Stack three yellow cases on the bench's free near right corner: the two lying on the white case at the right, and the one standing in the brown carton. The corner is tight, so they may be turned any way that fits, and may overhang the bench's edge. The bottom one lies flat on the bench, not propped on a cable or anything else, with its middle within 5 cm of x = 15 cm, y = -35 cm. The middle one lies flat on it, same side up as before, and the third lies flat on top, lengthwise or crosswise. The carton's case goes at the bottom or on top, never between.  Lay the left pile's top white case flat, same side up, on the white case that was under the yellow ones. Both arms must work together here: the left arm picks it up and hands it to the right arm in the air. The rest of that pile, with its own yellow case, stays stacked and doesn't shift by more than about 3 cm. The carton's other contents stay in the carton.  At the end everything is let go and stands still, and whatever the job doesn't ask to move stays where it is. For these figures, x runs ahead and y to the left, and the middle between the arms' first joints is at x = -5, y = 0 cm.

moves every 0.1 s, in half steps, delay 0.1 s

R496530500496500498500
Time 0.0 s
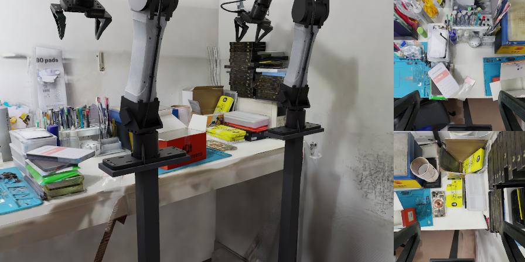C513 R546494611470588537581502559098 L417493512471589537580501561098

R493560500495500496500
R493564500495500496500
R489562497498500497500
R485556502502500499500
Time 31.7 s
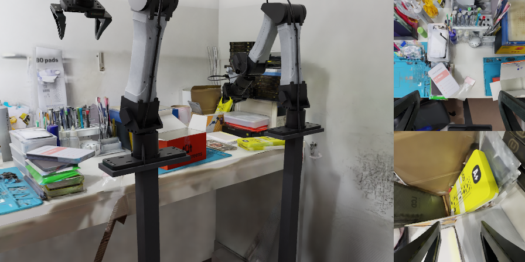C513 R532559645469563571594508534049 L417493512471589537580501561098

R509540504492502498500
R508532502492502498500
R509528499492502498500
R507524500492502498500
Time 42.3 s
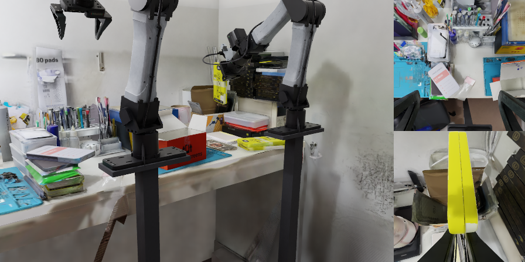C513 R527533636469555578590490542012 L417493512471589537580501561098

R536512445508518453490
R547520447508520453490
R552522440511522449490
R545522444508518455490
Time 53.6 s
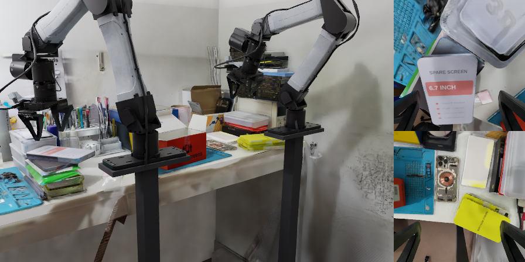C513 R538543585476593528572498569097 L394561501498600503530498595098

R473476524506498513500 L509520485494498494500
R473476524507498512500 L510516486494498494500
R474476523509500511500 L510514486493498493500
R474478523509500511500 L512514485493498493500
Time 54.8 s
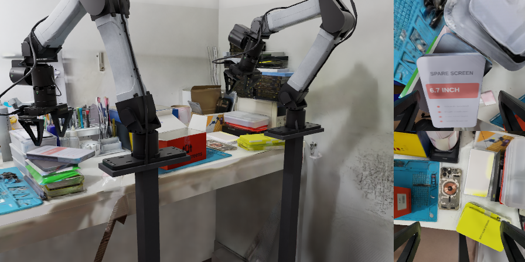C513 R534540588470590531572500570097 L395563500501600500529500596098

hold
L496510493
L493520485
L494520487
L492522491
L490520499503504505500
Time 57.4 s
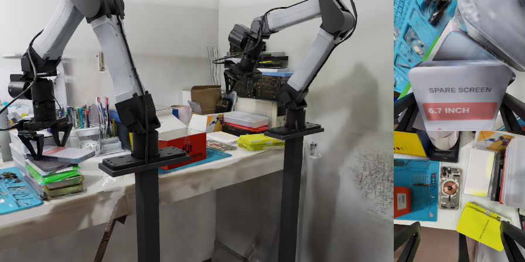C513 R535540587470591530572500570097 L395573497501600500528500596098

hold
hold
hold
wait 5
L502500499500500500478
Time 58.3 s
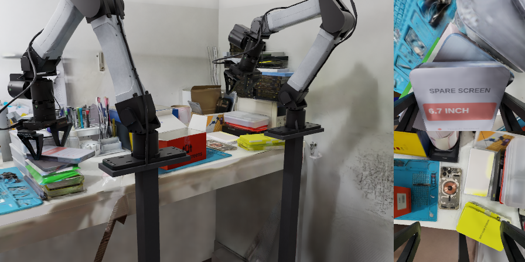C513 R535540587470591530572500570097 L395572497501600500528500596098

L502500499500500500478
L502500499500500500487
L502500499500500500488
L502500499500500500488
L504472502
L508444505
L514418515
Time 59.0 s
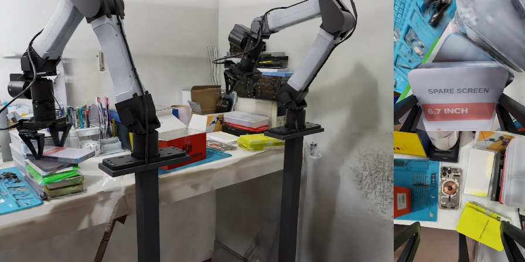C513 R535540587470591530572500570097 L395571497502600499528500596090

L518396522
L525390525
L528418515
L541432517
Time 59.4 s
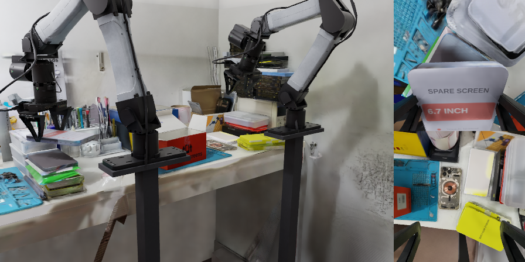C513 R535540587470591530572500570097 L396559500499600501530500595090

L554434523497494495490
L560424536498494497490
L542434526
R492500491501494502500 L547448527501492502490
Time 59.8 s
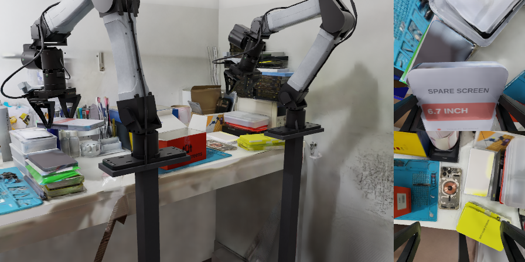C513 R535540587470591530572500570097 L402551505501600499531500595090

R487502482500488504500 L562464532500490500490
R481502474501484506500 L576468543500490500490
R484502477503486505500 L563474534500492500490
R481508469504482507500 L562484528499488498490
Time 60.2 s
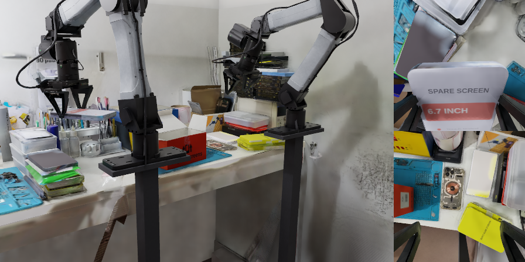C513 R533539585467590530568501573097 L411546514500600500531500595090

R477514463504476507500 L567492529499486498490
R473516456503472508500 L580494538499486498490
R477512467503478508500 L565492528500490500490
R476510468503478508500 L560490529500488500490
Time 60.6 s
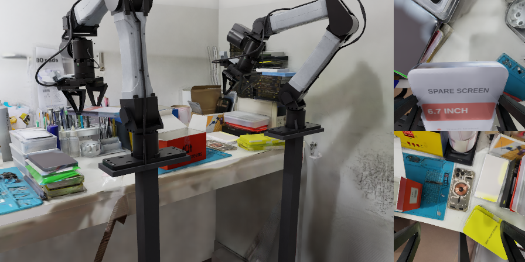C513 R529540580461588527560502580097 L421546520501600499530500595090

R472510463504476510500 L563492529500486500490
R467512454504472510500 L575492538500486500490
R476512465504478507500 L562492528500490500490
R477510467504478507500 L558494525500486500490
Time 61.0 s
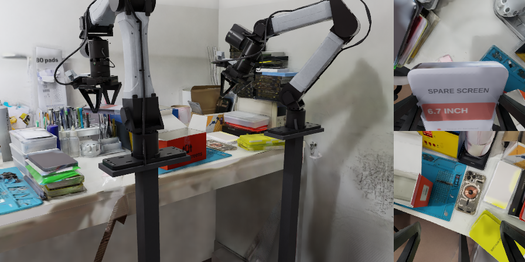C513 R525540574455586524550502587097 L431546527501600499528500596090

R473510465505476509500 L559494531500486500490
R469510458505472511500 L570494541500486500490
R477510467504478510500 L556494534500490500490
R476510468504478510500 L551494537500486500490
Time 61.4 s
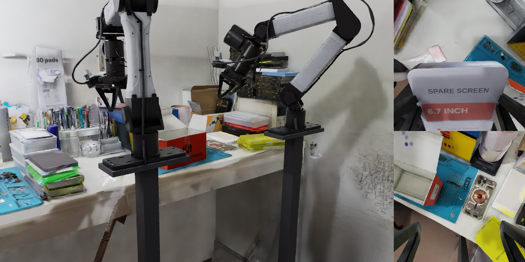C513 R522541569450584520540502592097 L440545533500600500526500596090

R472508463504476510500 L555496539498486501490
R467510454505470511500 L567496548498486501490
R475510466504478510500 L554496535497490499490
R475510466504478510500 L550496532497488499490
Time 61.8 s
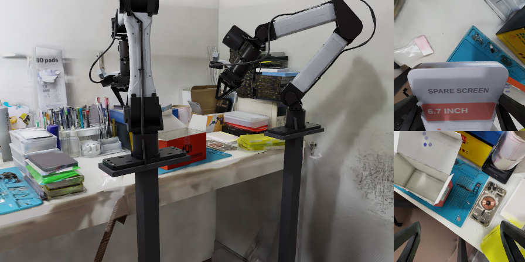C513 R518542564445582515529502596097 L450545540500600500524500597090

R472508463504476510500 L554496535497486499490
R467510454504470510500 L567498543497488499490
R475512466504476507500 L557498531497490499490
R485512479503484505500 L554498530497488499490
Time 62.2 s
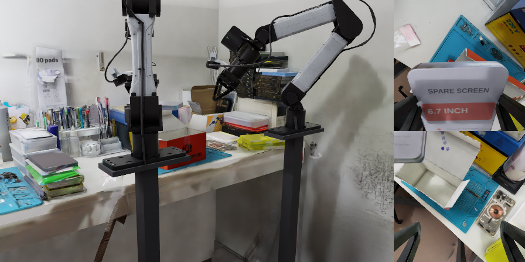C513 R514542558440579510518501598097 L459546547501600500522500597090

R494510490502492503500 L558496533496488500490
R497510492501494502500 L563496541497488499490
R497512492 L556498529497492499490
R499512491 L545498519496490500490
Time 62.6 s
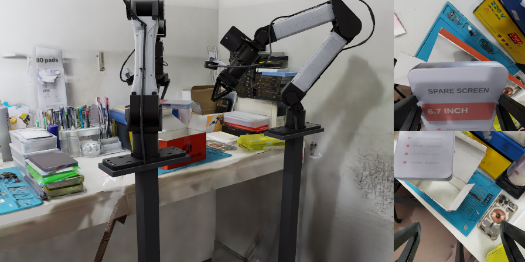C513 R513542558439579509516501599097 L467546554501600501520499598090

R500510493 L537498515496490500490
R500506496 L537498517496490500490
L533498512496492500490
L530498507494494501490
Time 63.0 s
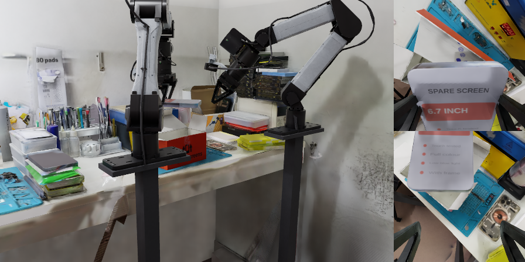C513 R513543557439579508514500599097 L472546558501600501517499599090

L521498504496494500490
L518498503496494500490
L517498501496496500490
L520498502496496500490
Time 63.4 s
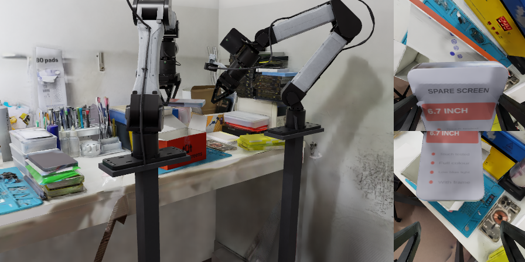C513 R513543557438578508514501599097 L475546560501600500515499599090

L520498502
L517500497496496500490
L511500495
L507498493
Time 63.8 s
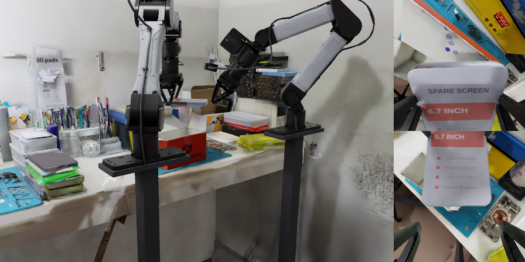C513 R513543557438578508514501599097 L477546562501600500515499599090

L505498492
L506498494
L505500492
L506500494
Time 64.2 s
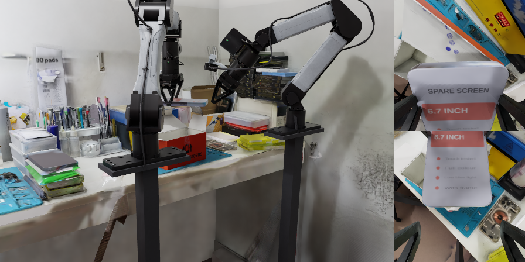C513 R513543557438578508514501599097 L477546561501600500514500599090

L504500495
hold
hold
hold
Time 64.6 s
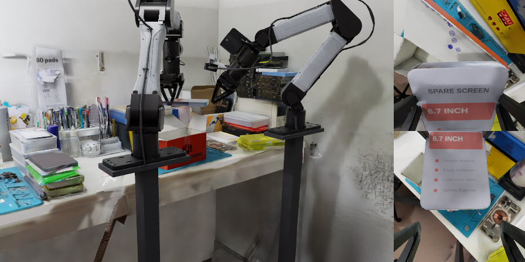C513 R513543557438578508514501599097 L478546561501600499513501599090

hold
R491506496496500500500
R480512491494500501500
R465512493494500501500
R453506496496500505500
R447496502497502507500
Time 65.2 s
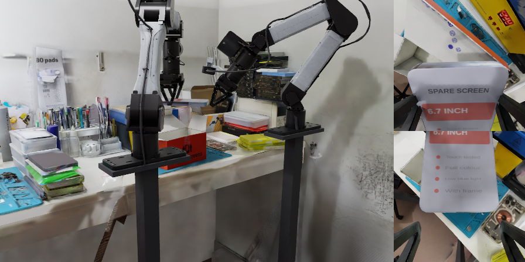C513 R511547556442581506513502599097 L478546561501600498513501599090

R445484506497502511500
R446472508498504513500
R452466506499504514500
R458468507499504514500
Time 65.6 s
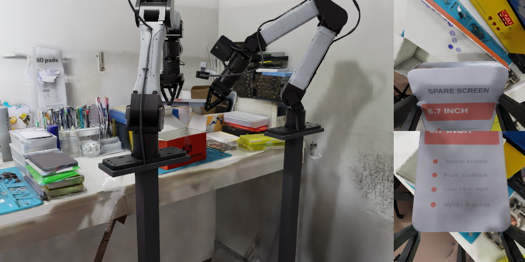C513 R506549556442581505513503599097 L478546561501600498513501599090

R461474505500502512500
R462476507499502510500
R459476506499502510500
R459474506499502510500
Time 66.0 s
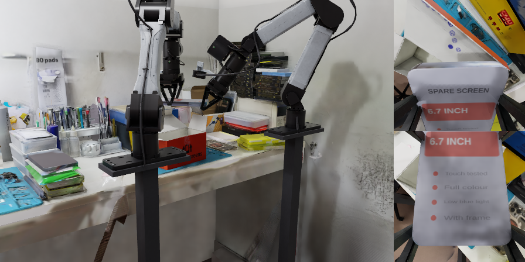C513 R504549556441581505513503599097 L478546561501600498513501599090

R464474506499502510500
R470474505499502510500
R477476505499502510500
R479476504501502509500
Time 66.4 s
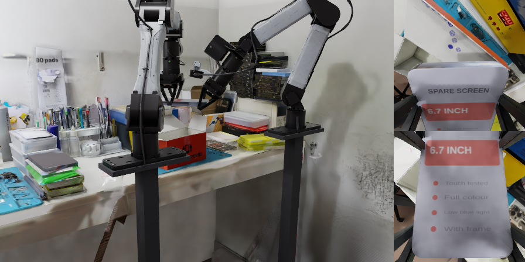C513 R502549557441580505513503599097 L478546561501600498513501599090

R479476504501502509500
R480478505500502507500
R482480504500502507500
R489488502
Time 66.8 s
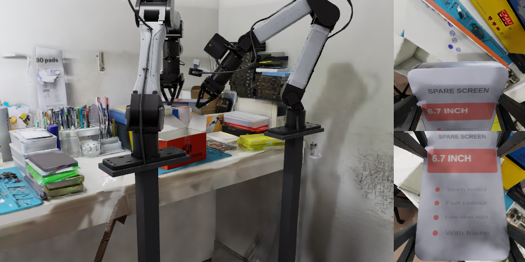C513 R500546557439579505513503599097 L478546561501600498513501599090

R497496502
hold
hold
R501500502500502500479
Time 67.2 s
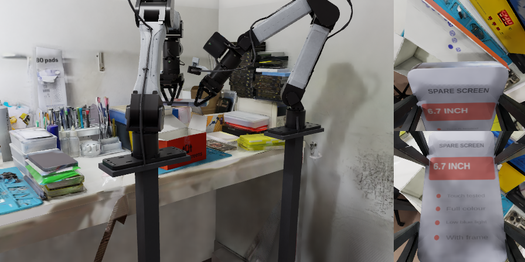C513 R499546557438578505513504599098 L478546561501600498513501599090

R501500502500502500479
R500500500500500500487
R500500500500500500488 L500500504
R500500500500500500488
L500500504501500502514
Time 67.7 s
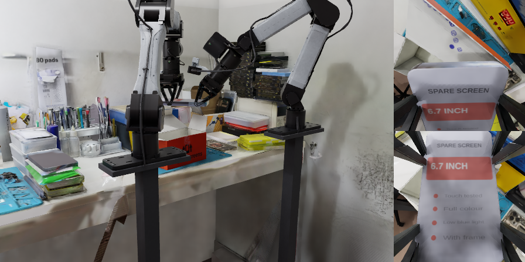C513 R499546557438578506514503599089 L477546560501600498514502599090

L500500504501500502510
L499500503501500502508
L500502496
L500504496
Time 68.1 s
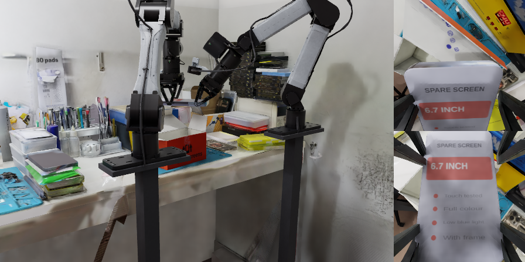C513 R499546557438578506514504599089 L478545561500600499514501599098

L500504496
L500490496
L500476496
L494450494
L488428491
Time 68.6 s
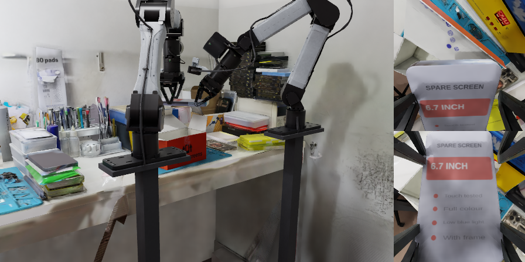C513 R499546557438578506515504599089 L478543562500600499514501599098

R514500515500506500490 L465432477498504501500
R529500532500516500490 L442446456495510503500
R536500539502520499490 L431460442491512505500
R553500552502526499490 L432456439497522507500
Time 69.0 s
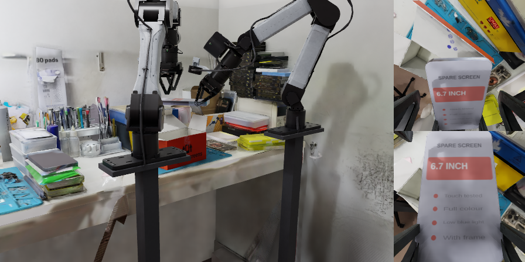C513 R500545559438578508517504598089 L474536561500600500515500599098

R564506562501532497490 L442458440501530509500
R570510565501536494490 L452464441502534511500
R572512566501538494490 L452470445502536511500
R573512565500538493490 L450472449505538511500
